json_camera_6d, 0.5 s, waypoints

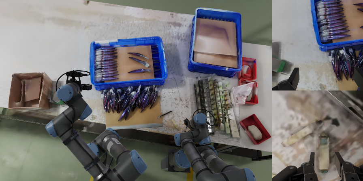R 407 294 1610, 0 38 93, 64 71 -29, 35. L -336 -33 1287, 0 -16 99, 100 5 1, 88. Camera 1629, 0 -38 -93
{"right": {"position": [0.407, 0.294, 1.610], "rotation": [0.770, -0.591, 0.242, 0.638, 0.713, -0.289], "gripper": 0.035}, "left": {"position": [-0.336, -0.033, 1.287], "rotation": [0.046, -0.987, -0.156, 0.999, 0.046, 0.006], "gripper": 0.088}}

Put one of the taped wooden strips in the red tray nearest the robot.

{"right": {"position": [0.407, 0.298, 1.621], "rotation": [0.770, -0.591, 0.242, 0.638, 0.713, -0.290], "gripper": 0.032}, "left": {"position": [-0.336, -0.033, 1.287], "rotation": [0.046, -0.987, -0.156, 0.999, 0.045, 0.006], "gripper": 0.088}}
